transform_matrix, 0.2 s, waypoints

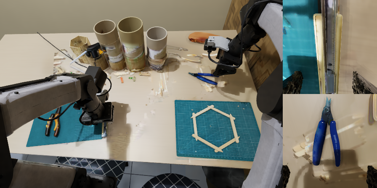R 478 -203 89, 6 25 -97, 98 -20 0, 89. L 222 220 15, -3 0 -100, 22 -98 0, 59. Camera 44 2 572, 49 14 -86, 15 -99 -8
right matrix: 0.195 0.979 0.055 0.478 0.947 -0.202 0.249 -0.203 0.255 0.004 -0.967 0.089; gripper: 0.089
left matrix: 0.975 0.222 -0.033 0.222 0.222 -0.975 -0.004 0.220 -0.033 -0.003 -0.999 0.015; gripper: 0.059

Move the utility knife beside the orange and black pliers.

right matrix: 0.193 0.980 0.056 0.478 0.947 -0.201 0.249 -0.203 0.255 0.005 -0.967 0.092; gripper: 0.090
left matrix: 0.975 0.222 -0.011 0.229 0.222 -0.975 0.002 0.221 -0.010 -0.004 -1.000 0.014; gripper: 0.060
